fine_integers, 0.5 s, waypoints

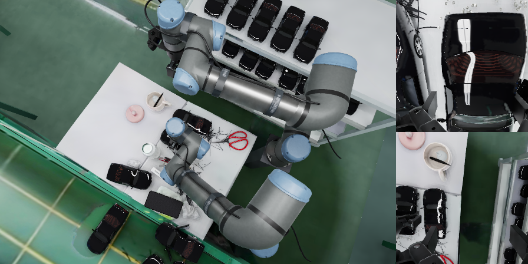R 590 -298 357, 0 -1 -100, 0 -100 1, 87. L 507 -64 44, 0 0 -100, 10 100 0, 87. Camera 352 75 1212, 7 -18 -98, -92 -40 0
59025,-29788,35689,31364,66,-36,8723,50711,-6416,4395,-1533,-31377,10,8683

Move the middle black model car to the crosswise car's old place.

59022,-29790,35673,31359,58,-4,8718,50647,-6397,4254,-1562,-31355,17,3101
